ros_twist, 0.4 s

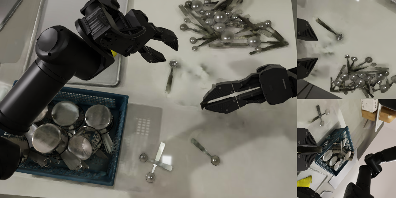R 364 -91 186, -25 89 -37, 77 42 48, 12. L 510 16 155, 16 -56 -81, 48 -68 56, 38. Camera 154 39 782, 33 3 -95, 8 -100 0

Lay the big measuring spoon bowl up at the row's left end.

right_twist: {linear: {x: 0.132, y: 0.032, z: 0.101}, angular: {x: 0.64, y: 0.10, z: -0.20}}
right_gripper: {position: 0.000}
left_twist: {linear: {x: -0.004, y: 0.004, z: 0.108}, angular: {x: -0.54, y: 0.41, z: 0.33}}
left_gripper: {position: 0.037}
